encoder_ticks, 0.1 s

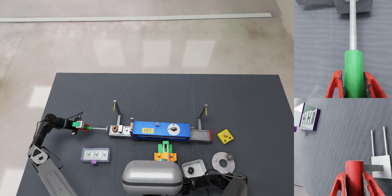R joints -16 142 -36 85 59 -77, 231 6 66, 41 73 -55, 22 -66 -72, 18. L joints -21 132 -135 -50 74 117, 494 410 82, 6 -72 -70, -98 8 -16, 18. Camera 62 -3 1261, 48 2 -88, -1 -100 -2
1863,3659,1635,3015,2716,1174,18,1813,3545,514,1481,2888,3380,18

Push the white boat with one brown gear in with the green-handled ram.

1857,3659,1631,3007,2716,1176,38,1813,3545,514,1481,2888,3380,0
